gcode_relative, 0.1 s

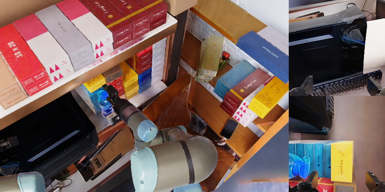R 518 -116 310, 95 24 -19, 19 5 98, 79. L 375 317 423, 47 2 -88, -1 100 2, 88. Camera -128 0 1235, 50 -24 -84, -43 -90 0

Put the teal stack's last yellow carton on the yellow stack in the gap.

T1 G91 G1 X11.5 Y4.9 Z-1.5 A0.4 B-1.6 C0.0 S66.3
T2 G91 G1 X0.0 Y0.0 Z0.0 A0.0 B0.0 C0.0 S87.6
